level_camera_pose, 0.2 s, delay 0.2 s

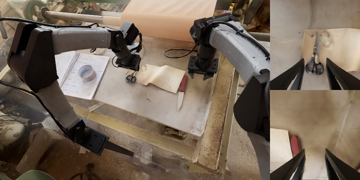R 176 524 344, 0 100 -1, 94 -1 -35, 44. L -116 522 438, 9 97 22, 91 1 -42, 51. Camera 571, -17 85 50, 98 20 0
R544631336500600499594499465044 L471631360509597522591501458051

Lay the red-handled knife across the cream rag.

R535632334500600499595500467035 L471631360509597522591501458050
